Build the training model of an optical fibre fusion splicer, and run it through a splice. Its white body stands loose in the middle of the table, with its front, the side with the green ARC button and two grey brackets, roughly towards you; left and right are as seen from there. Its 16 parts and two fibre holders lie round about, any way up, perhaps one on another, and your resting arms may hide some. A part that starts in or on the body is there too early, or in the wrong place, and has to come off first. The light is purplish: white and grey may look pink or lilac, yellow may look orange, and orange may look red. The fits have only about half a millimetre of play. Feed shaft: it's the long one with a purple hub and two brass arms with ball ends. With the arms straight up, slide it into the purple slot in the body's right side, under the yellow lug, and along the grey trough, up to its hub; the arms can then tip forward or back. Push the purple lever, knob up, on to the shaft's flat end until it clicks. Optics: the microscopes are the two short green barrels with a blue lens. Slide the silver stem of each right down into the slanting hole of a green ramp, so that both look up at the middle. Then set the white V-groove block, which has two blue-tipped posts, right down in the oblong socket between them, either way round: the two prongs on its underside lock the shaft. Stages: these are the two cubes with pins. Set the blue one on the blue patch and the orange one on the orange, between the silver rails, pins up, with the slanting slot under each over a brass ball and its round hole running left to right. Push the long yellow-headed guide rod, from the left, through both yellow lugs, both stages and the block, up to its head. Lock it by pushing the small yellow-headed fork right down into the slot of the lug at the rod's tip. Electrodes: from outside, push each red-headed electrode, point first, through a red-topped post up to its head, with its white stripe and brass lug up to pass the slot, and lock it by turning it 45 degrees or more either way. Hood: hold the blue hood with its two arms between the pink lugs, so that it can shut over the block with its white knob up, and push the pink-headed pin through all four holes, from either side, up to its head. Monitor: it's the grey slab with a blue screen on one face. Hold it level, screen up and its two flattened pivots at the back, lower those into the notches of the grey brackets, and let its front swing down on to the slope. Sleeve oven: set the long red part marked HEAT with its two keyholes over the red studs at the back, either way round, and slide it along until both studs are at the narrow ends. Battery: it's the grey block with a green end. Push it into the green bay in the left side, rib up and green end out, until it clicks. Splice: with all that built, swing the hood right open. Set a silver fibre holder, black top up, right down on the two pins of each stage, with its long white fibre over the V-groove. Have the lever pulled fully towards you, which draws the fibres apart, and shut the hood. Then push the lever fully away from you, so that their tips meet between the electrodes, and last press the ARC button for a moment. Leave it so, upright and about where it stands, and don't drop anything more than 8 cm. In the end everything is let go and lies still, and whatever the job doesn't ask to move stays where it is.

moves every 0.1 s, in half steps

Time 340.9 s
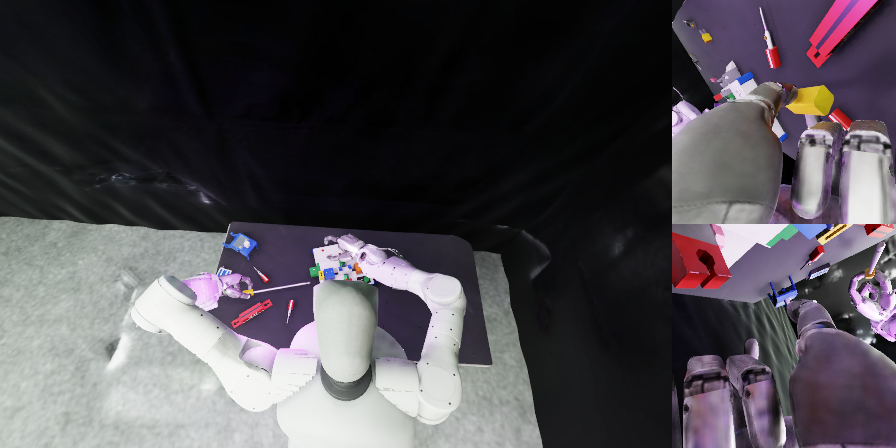C559 R500798401427568508513524404049e591735327 L421805356557579475481542589017e401691307

L510504514496498499500
L511504512496498499500
L511504510496498499500
L509502510496498499500
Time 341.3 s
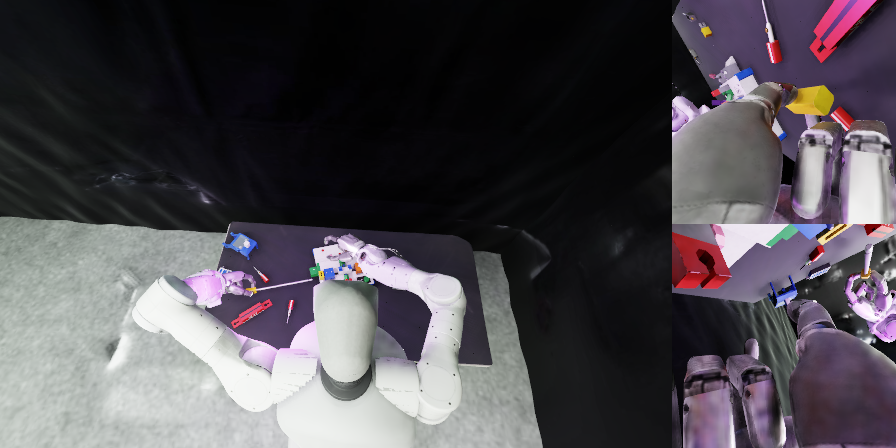C559 R500798401427568508513524404049e591735327 L424806359558577473480545587017e400694308

L508502509e491510495
L508502509496500501500e490512492
L508502509
L506502506
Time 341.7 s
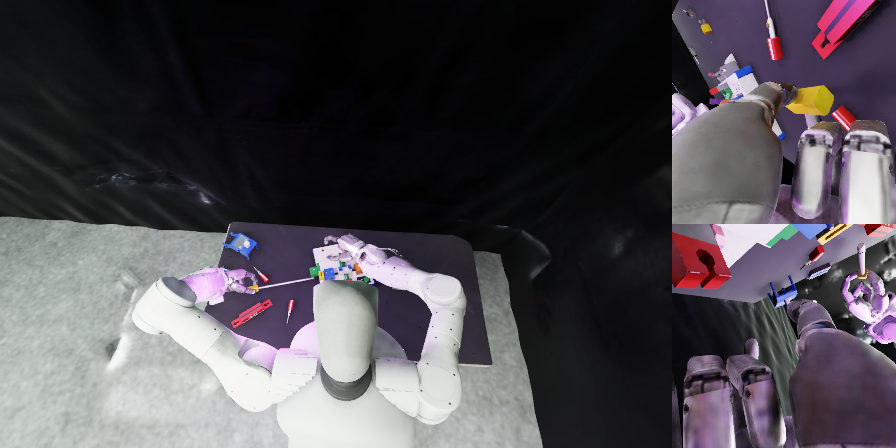C559 R500798401427568508513524404049e591735327 L425806361558577472479547586017e399695308

L504502506498498499500
L504502506
L507502504
L506500506498500499500e493508496
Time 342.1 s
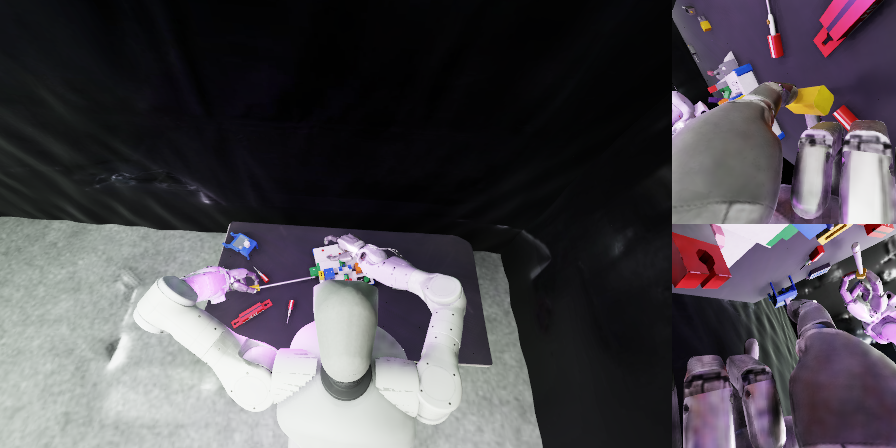C559 R500798401427568508513524404049e591735327 L427807362558576471479548585017e400696308

L504500506e492510493
L504502506498498499500
L504502506
L504502506498498499500
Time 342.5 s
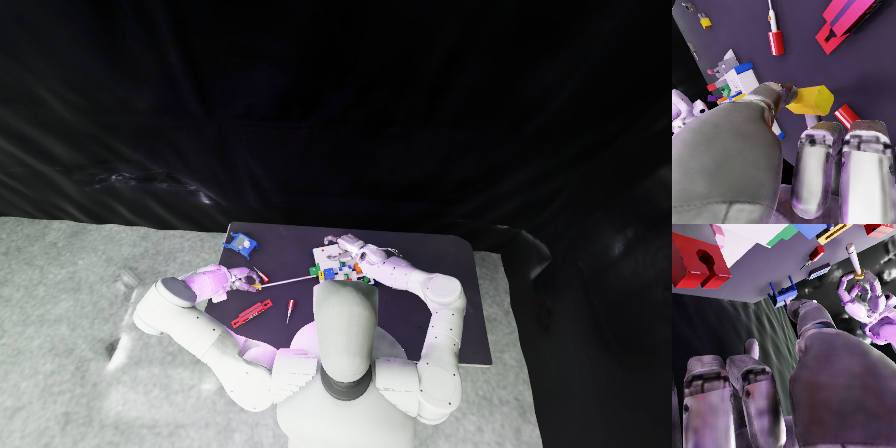C559 R500798401427568508513524404049e591735327 L428807363559576471478549584017e399697308

L504502506
L505502504498500499500
L505500504
L503500503
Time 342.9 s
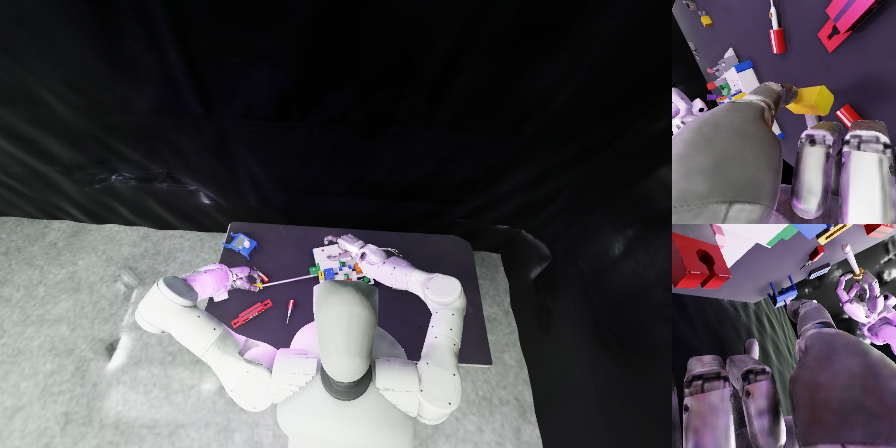C559 R500798401427568508513524404049e591735327 L429808364559575470478551584017e399698309

hold
Le494504494
Le494504494
hold
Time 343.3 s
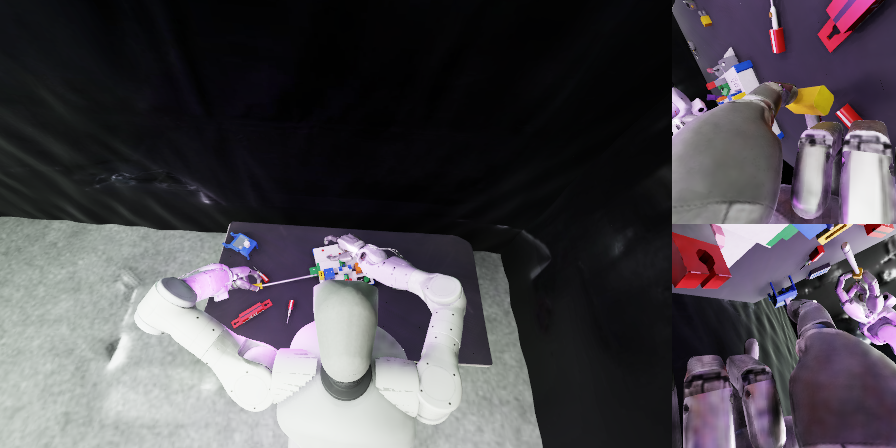C559 R500798401427568508513524404049e591735327 L429808364559575470478551583017e399698308

hold
hold
L500504500
L502508501
L502510501
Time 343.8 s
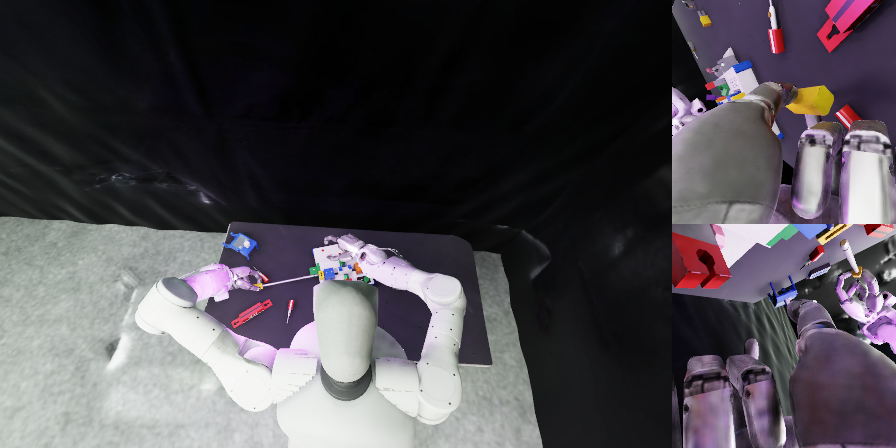C559 R500798401427568508513524404049e591735327 L429809364559575470478551583017e399699309

L502508501
L502508501
L500508500
L500508500
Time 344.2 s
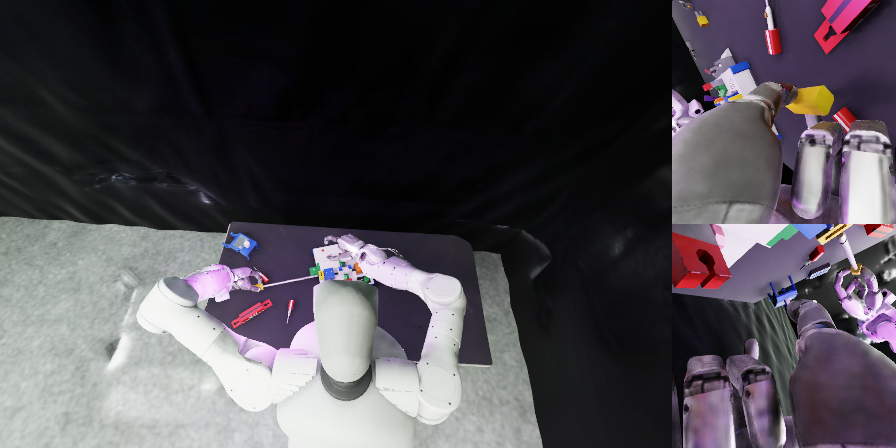C559 R500798401427568508513524404049e591735327 L429810364559575470478551583017e399700309

L502508501503498499500
L502508501e493512496
L502504501
L502504501
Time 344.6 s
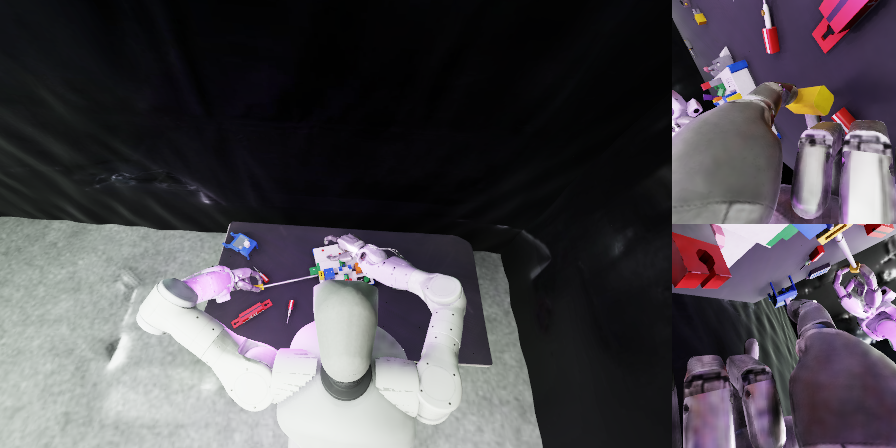C559 R500798401427568508513524404049e591735327 L430812364560575471478550584017e398702309

L502506501
L502508501
L504508501
L502504501
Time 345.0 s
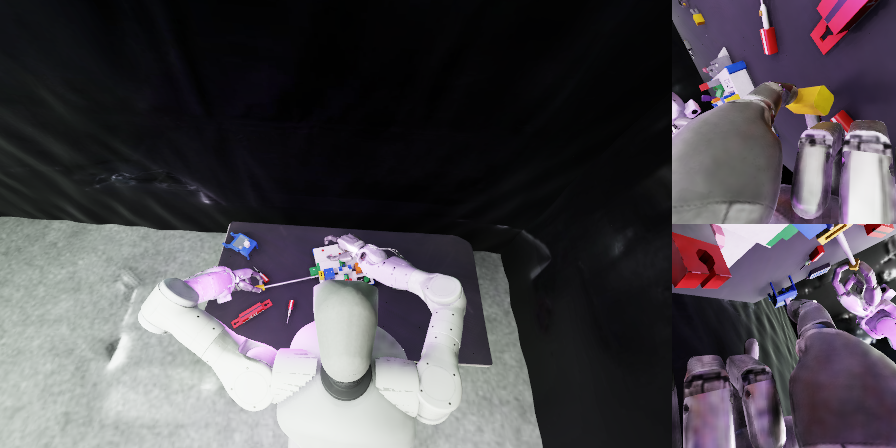C559 R500798401427568508513524404049e591735327 L430813364560575471478550584017e398703310

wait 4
L504500501
L508500503
L506500500
L506500500
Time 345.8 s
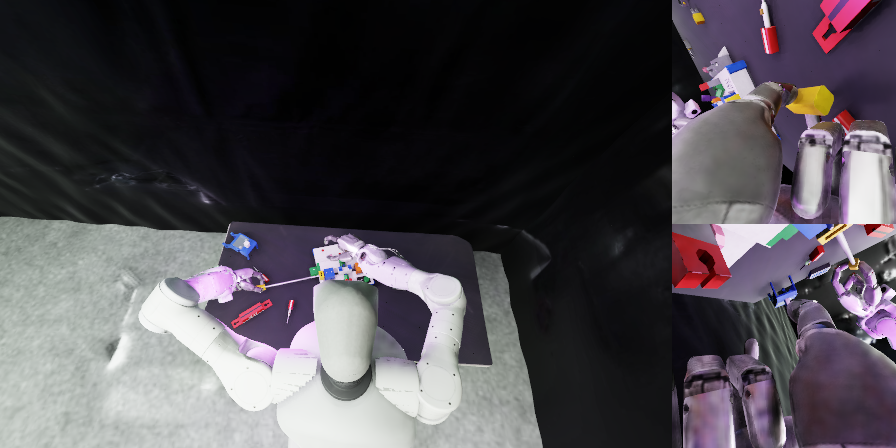C559 R500798401427568508513524404049e591735327 L431813365560575471478550584017e398703310

L508500503
L506500502
L504500499
L506500500
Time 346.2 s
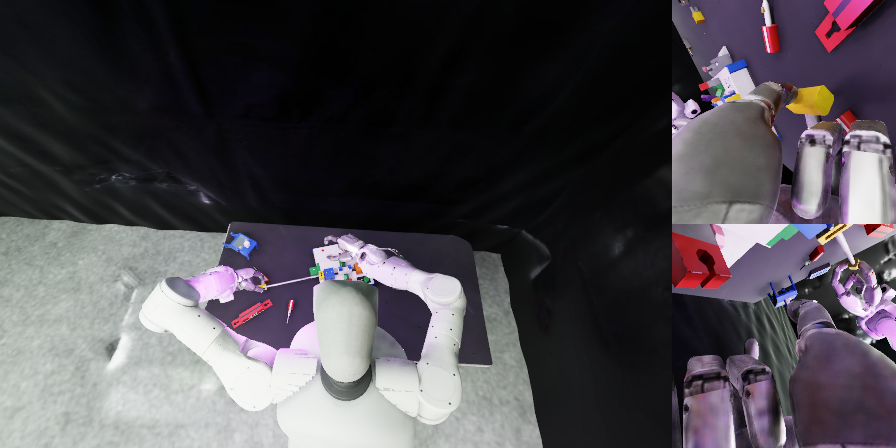C559 R500798401427568508513524404049e591735327 L432813365560575471478550584017e399703311

L506500502
hold
hold
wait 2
L512500502
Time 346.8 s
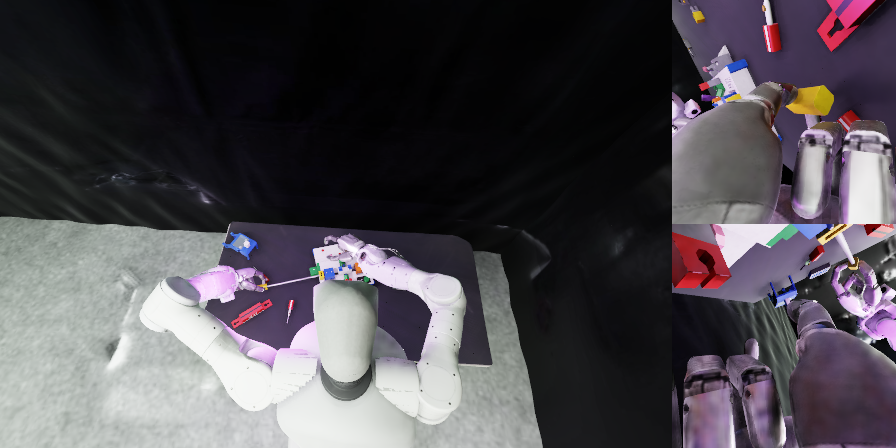C559 R500798401427568508513524404049e591735327 L433813365560575471478550584017e399703311

L524500504
L525500506
L525502506
L526502505
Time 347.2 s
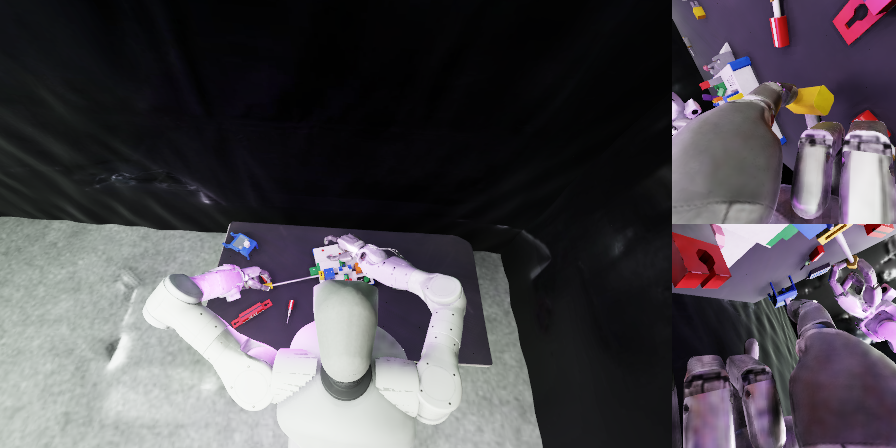C559 R500798401427568508513524404049e591735327 L439813367560575471478550584017e400703313

L526500505
L523500506
L520500505
L518500504
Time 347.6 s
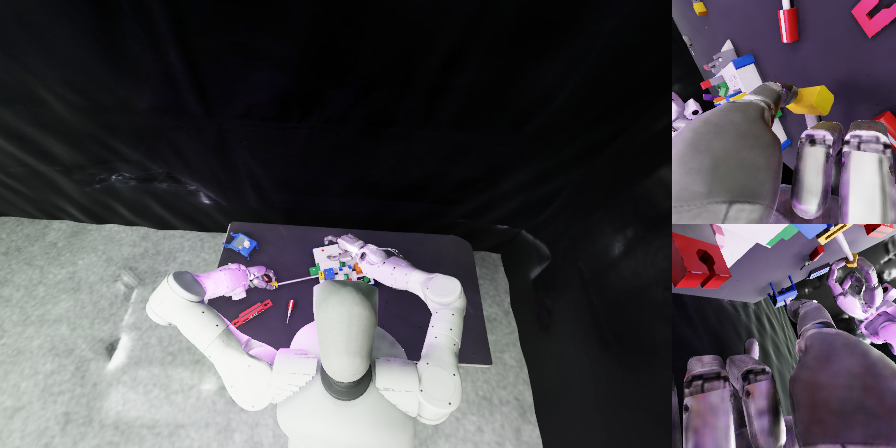C559 R500798401427568508513524404049e591735327 L444813368560575471478550584017e402703315

L518500504
L510500501
L510500501
L512500502
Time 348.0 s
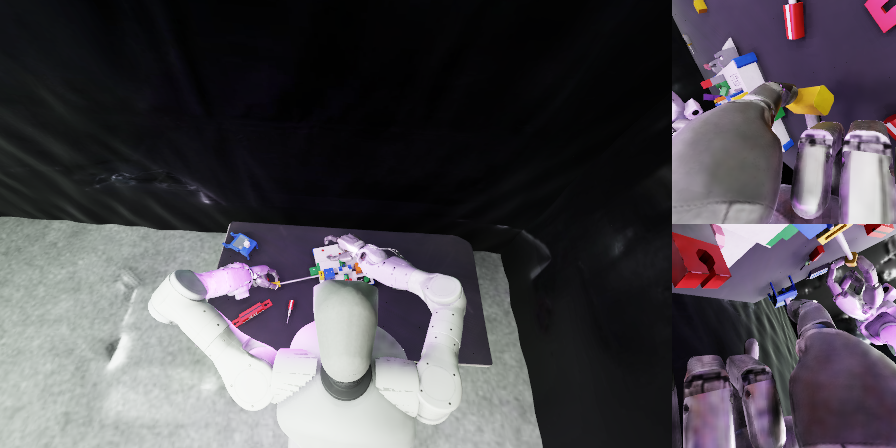C559 R500798401427568508513524404049e591735327 L446813368560575471478550584017e403703316

L512500502
L512500502
L512500502
L509500503
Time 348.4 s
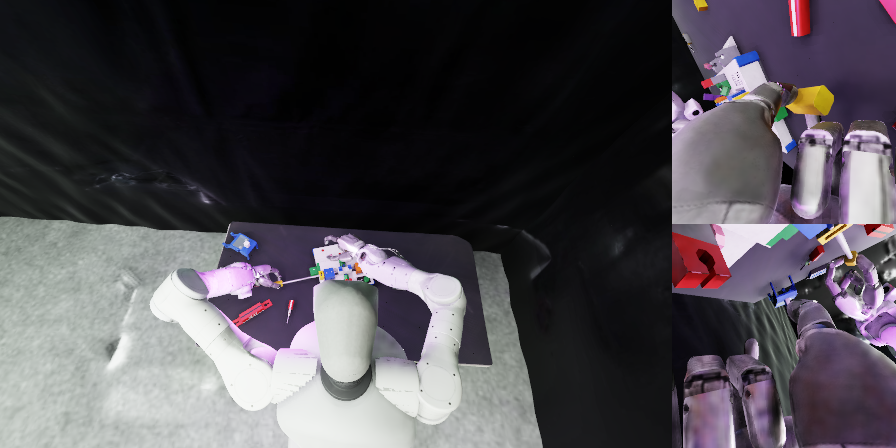C559 R500798401427568508513524404049e591735327 L449813369560575471478550584017e403703317

L508500503
L506500500
L506500500
L506500502
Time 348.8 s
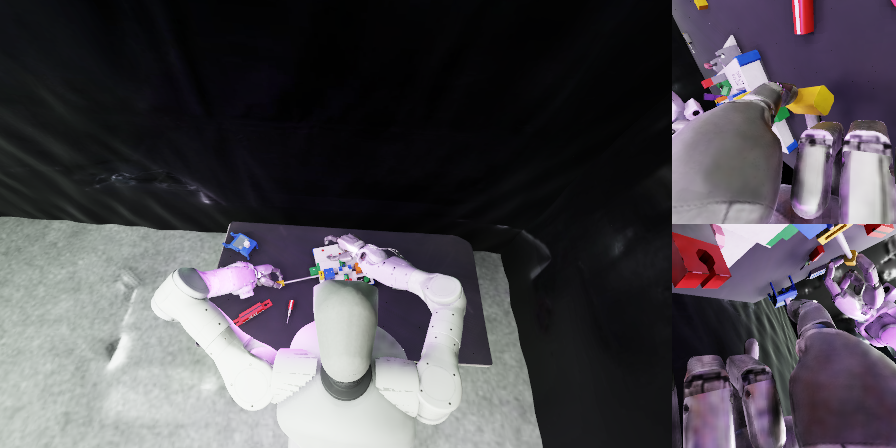C559 R500798401427568508513524404049e591735327 L450813369560575471478550584017e404703317

L508500503
L508500501
L508500501
L508500503
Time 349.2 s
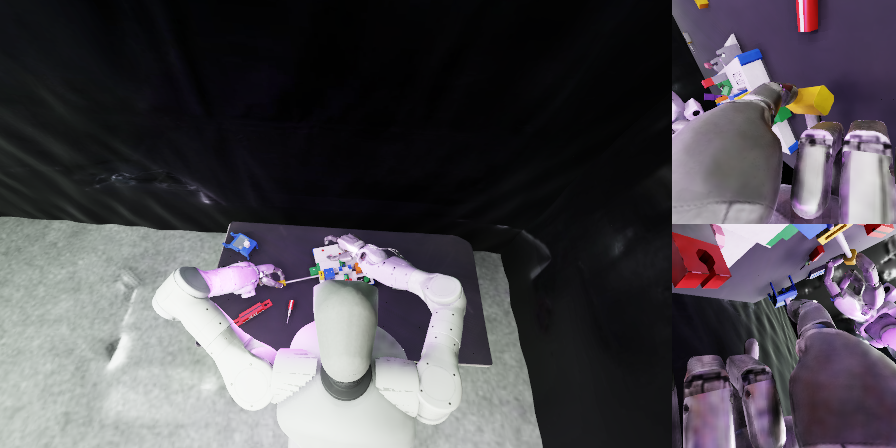C559 R500798401427568508513524404049e591735327 L452813370560575471478550584017e405703318

L508500503
L508500501
L506500500
hold
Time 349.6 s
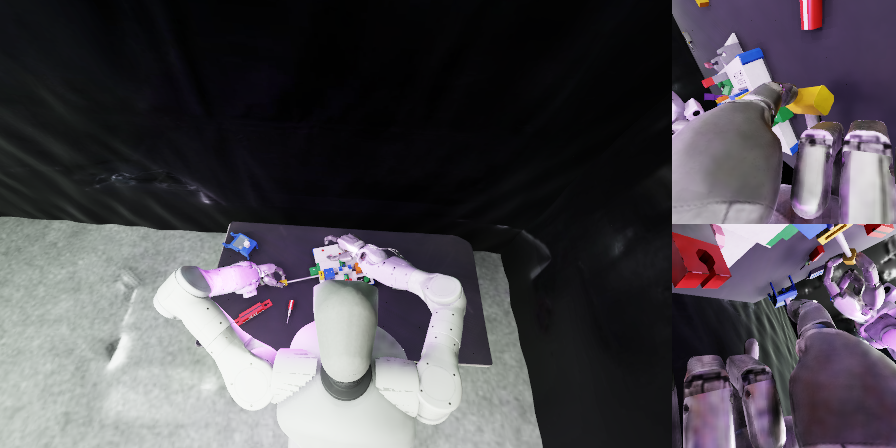C559 R500798401427568508513524404049e591735327 L453813370560575471478550584017e405703319

hold
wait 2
L512500502
L523500506
L527500507
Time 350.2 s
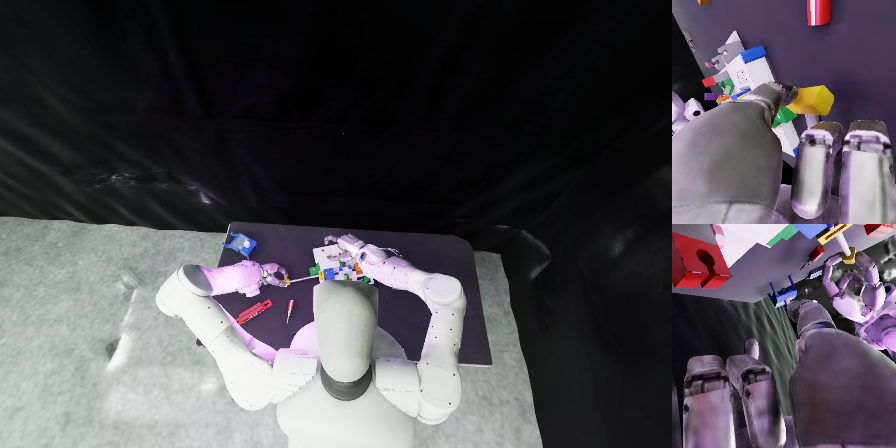C559 R500798401427568508513524404049e591735327 L456813371560575471478550584017e406703320

L527502507
L526502505
L526500505
L525500506
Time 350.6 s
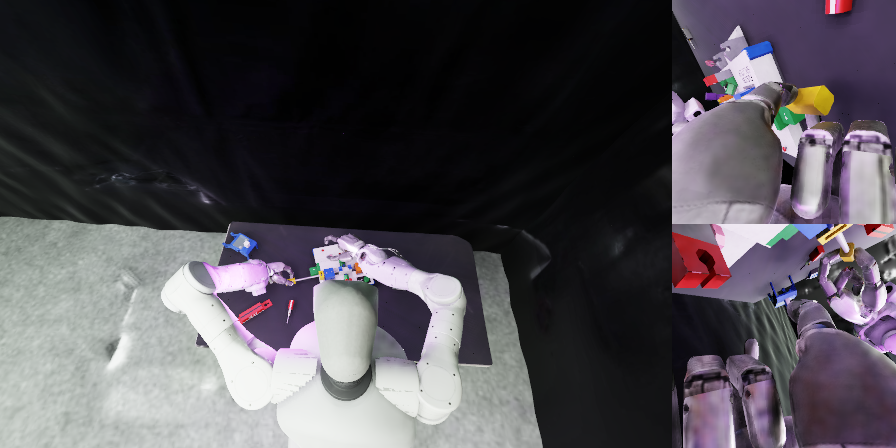C559 R500798401427568508513524404049e591735327 L462813372560575471478550584017e409703322

L525500506
L525500506
L528500505
L528500505
